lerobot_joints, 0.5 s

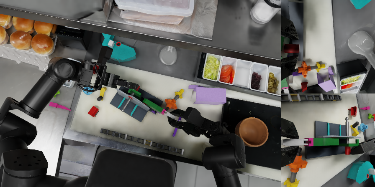R joints 13 -32 13 -130 14 42 61, 324 -106 108, 21 65 -74, 95 -31 0, 15. L joints -25 40 -28 -90 95 66 9, 422 82 105, 17 -71 -68, -23 -70 67, 36. Camera 153 -9 1110, 23 6 -97, 23 -97 0
{"right_j1.pos": 12.9, "right_j2.pos": -32.3, "right_j3.pos": 13.1, "right_j4.pos": -129.7, "right_j5.pos": 14.1, "right_j6.pos": 41.8, "right_j7.pos": 61.5, "right_grip.pos": 16, "left_j1.pos": -25.3, "left_j2.pos": 39.8, "left_j3.pos": -27.9, "left_j4.pos": -90.1, "left_j5.pos": 94.8, "left_j6.pos": 66.0, "left_j7.pos": 9.5, "left_grip.pos": 38}

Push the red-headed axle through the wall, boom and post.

{"right_j1.pos": 12.9, "right_j2.pos": -32.3, "right_j3.pos": 13.1, "right_j4.pos": -129.7, "right_j5.pos": 14.1, "right_j6.pos": 41.8, "right_j7.pos": 61.5, "right_grip.pos": 0, "left_j1.pos": -25.4, "left_j2.pos": 38.7, "left_j3.pos": -28.7, "left_j4.pos": -89.4, "left_j5.pos": 93.6, "left_j6.pos": 65.4, "left_j7.pos": 8.9, "left_grip.pos": 34}
